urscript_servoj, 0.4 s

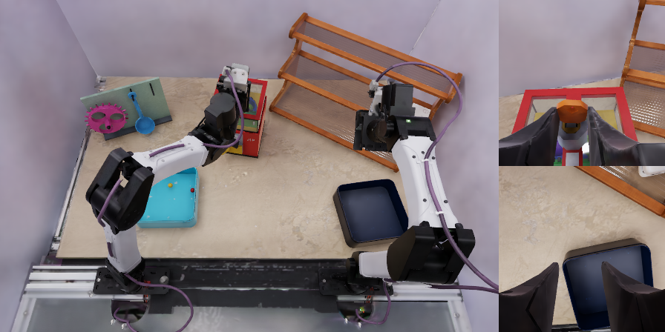R joints -4 78 76 -52 -1 -1, 327 -324 218, 56 -3 -82, -5 -100 0, 44. L joints -39 108 74 36 -27 4, 491 19 268, 98 -19 2, -19 -98 -4, 28. Camera -155 3 963, 48 -2 -88, 0 -100 2
servoj([-0.0657, 1.3683, 1.3199, -0.9111, -0.0090, -0.0117]) # right
rq_move(130) # right
servoj([-0.6723, 1.8788, 1.2863, 0.6231, -0.4789, 0.0613]) # left
rq_move(175) # left

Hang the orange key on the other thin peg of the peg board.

rq_move(127) # right
servoj([-0.6749, 1.8519, 1.2917, 0.6444, -0.4802, 0.0644]) # left
rq_move(255) # left
